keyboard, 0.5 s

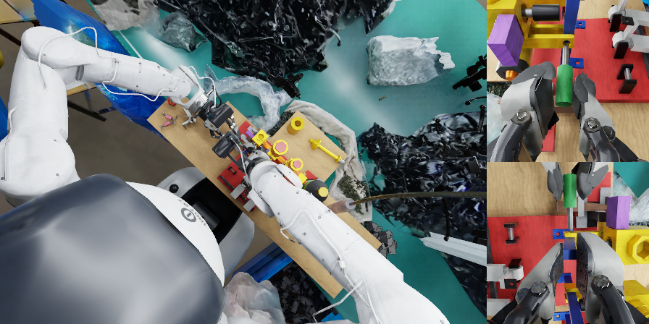R 11 778 96, -26 85 46, 68 -17 71, 10. L -23 832 142, 71 26 -66, -69 4 -73, 13. Camera 985, 0 100 8, 100 0 0

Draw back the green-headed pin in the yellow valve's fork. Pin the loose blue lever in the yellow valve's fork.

R> d1 w1 x10 L> d4 s4 x13
